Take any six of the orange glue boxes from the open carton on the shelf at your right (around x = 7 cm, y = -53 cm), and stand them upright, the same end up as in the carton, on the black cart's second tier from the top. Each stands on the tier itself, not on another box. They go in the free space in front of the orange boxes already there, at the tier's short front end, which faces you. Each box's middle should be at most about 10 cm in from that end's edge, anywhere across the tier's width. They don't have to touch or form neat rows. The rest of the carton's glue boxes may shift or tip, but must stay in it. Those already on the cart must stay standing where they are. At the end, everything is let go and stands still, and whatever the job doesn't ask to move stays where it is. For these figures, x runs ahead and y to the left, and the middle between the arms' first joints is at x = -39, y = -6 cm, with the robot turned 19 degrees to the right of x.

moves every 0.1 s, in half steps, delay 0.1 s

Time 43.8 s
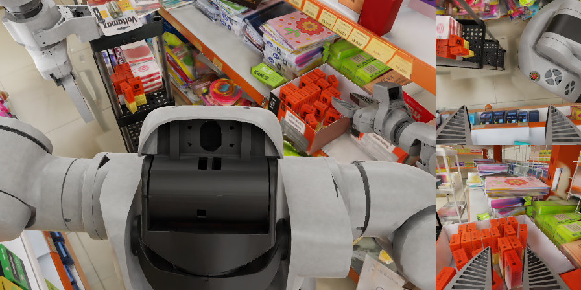C551 R587678430476538589597504525050e605646274 L423633392494598517549518415119e389531313

R514506495e494504498
R512506495e494504498
R511502499
R506500500
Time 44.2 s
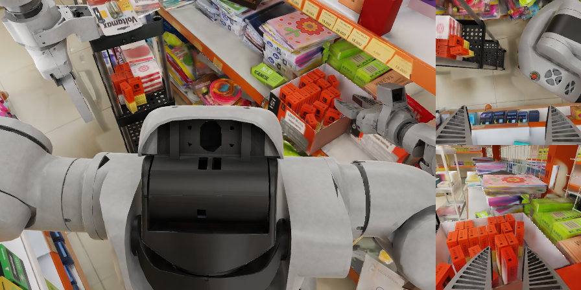C551 R589679429476539589597504525050e604646274 L423633392494598517549518415119e389531313

hold
hold
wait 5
R500506506500502500485
R499510510500502500485
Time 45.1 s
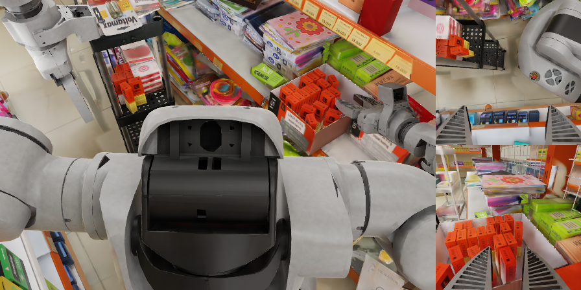C551 R589679430476539589597504525042e604646275 L423633392494598517549518415119e389531313

R496514515500500500493
R497514520
R497512520
R496514515
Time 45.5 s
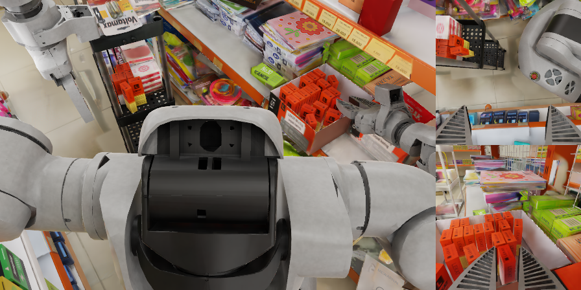C551 R589682432476540589597504524034e604647277 L423633392494598517549518415119e389531313

R497514510
R498512508
R497508505
R495506505
